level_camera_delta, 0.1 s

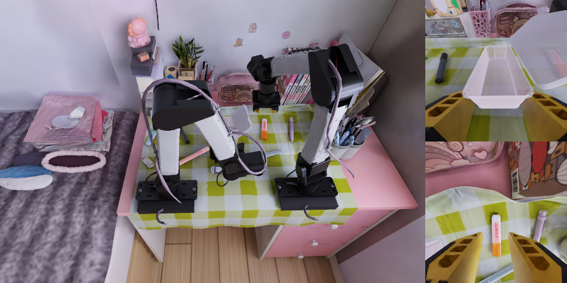R 211 669 708, 15 97 22, 98 -11 -15, 39. L 48 699 556, -5 42 91, 100 3 4, 65. Camera 743, 0 77 63, 100 0 0

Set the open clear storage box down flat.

R502512499499503496499 L500520490491501497459
